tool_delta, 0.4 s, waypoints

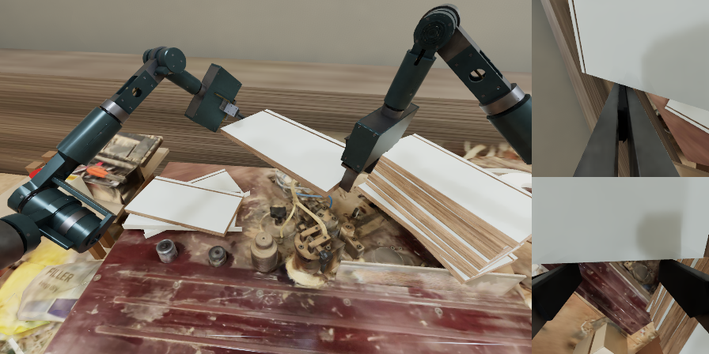R 199 347 423, -10 99 11, 73 0 69, 80. L -74 348 698, 56 69 46, -50 72 -48, 0. Base. Camera 684, 0 64 77, 100 0 0

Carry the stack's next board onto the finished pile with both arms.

R500500500 L500500500500500500500 B500519518
